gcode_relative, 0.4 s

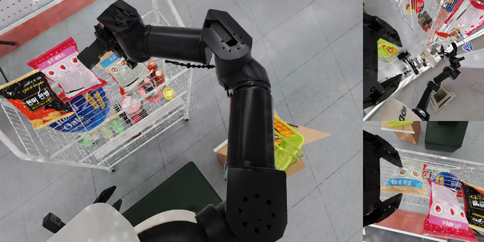R 597 -258 124, 22 4 -97, 96 15 23, 91. L 209 13 114, 21 -98 4, -57 -9 82, 94. Camera 121 -172 936, 18 -14 -97, -62 -79 0

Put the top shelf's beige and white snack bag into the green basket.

T1 G91 G1 X-12.8 Y-3.0 Z12.4 A-1.3 B5.5 C0.0 S82.0
